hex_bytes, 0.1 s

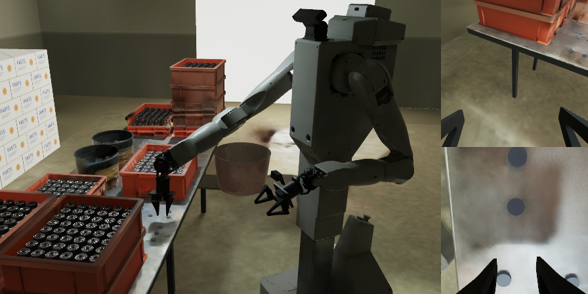R -246 878 1588, -3 98 -21, -99 0 12, 36. L 156 728 1362, -85 38 -36, -39 0 92, 89. Base. Camera 919, 0 34 94, 100 0 0

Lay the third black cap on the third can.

80080080080080080097E800800800800800800028800800800
